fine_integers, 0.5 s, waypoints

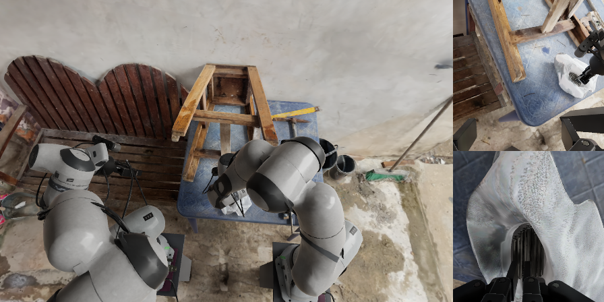R 277 -2 57, -15 -5 -99, 32 -95 0, 10. L 274 380 360, 28 -49 -83, -42 -83 35, 88. Camera -90 3 1292, 45 2 -89, 8 -100 2
27691,-203,5705,30671,5000,-2408,987,27420,38007,36023,25888,-4952,5254,8840

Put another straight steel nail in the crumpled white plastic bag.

28752,-826,10200,30660,4990,-2123,1058,27424,38001,36027,25893,-4953,5252,8840
